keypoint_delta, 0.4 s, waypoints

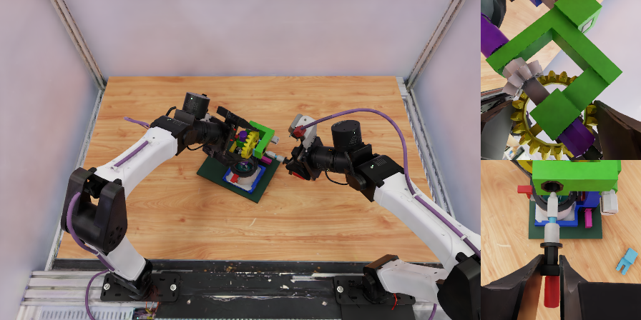R 115 748 443, -74 50 45, 50 -4 87, 18. L 6 751 507, 71 64 31, 35 -69 64, 80. Camera 954, -2 86 52, 100 2 0

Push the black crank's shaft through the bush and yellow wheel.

R499498502505498512492498490 L500500500495510491505490509
